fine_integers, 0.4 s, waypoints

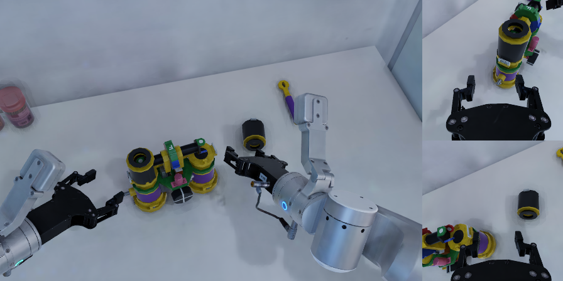R 565 -144 102, 81 22 -54, -4 -91 -41, 53. L 550 104 110, 57 -70 -43, -77 -64 0, 58. Camera 205 -3 744, 53 -12 -84, -21 -98 0
56512,-14446,10198,-24627,3172,-12475,5260,55046,10428,10975,21070,-9946,13277,5776

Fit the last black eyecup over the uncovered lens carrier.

57545,-16016,10048,-26459,-2491,-13687,5388,55045,10388,10983,21074,-9956,13253,5850
